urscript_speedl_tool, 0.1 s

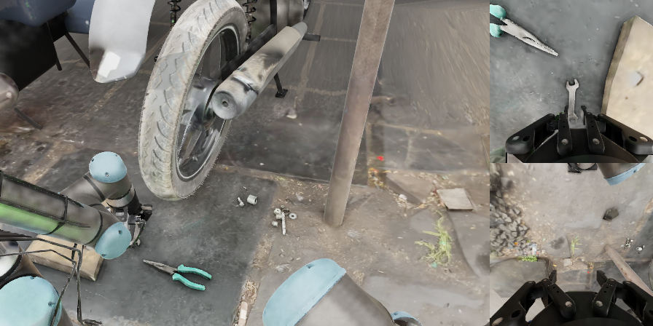R 529 502 597, 13 87 47, -97 1 25, 87. L -326 895 823, -4 95 31, -100 -1 -9, 30. Camera 928, 0 63 78, 100 0 0

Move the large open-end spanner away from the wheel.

speedl(in_tool([0.000, 0.000, 0.000, 0.00, 0.00, 0.00]), a=5) # right
rq_move(0) # right
speedl(in_tool([0.000, -0.005, 0.010, 0.02, -0.05, 0.02]), a=5) # left
rq_move(168) # left
